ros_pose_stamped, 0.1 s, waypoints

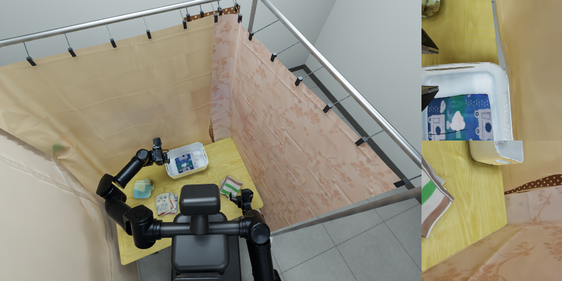R 262 -233 167, 82 11 -56, 14 -99 1, 107. L 466 264 170, 16 1 -99, 22 -98 3, 40. Camera -88 -40 1470, 49 -1 -87, -2 -100 0
right_pose: {position: {x: 0.2622, y: -0.2328, z: 0.1672}, orientation: {x: -0.881, y: -0.064, z: -0.469, w: 0.029}}
right_gripper: {position: 0.1066}
left_pose: {position: {x: 0.4655, y: 0.2642, z: 0.1702}, orientation: {x: 0.991, y: 0.111, z: 0.080, w: 0.005}}
left_gripper: {position: 0.0397}

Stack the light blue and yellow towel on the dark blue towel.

left_pose: {position: {x: 0.4591, y: 0.2769, z: 0.1683}, orientation: {x: 0.986, y: 0.146, z: 0.077, w: -0.006}}
left_gripper: {position: 0.0403}
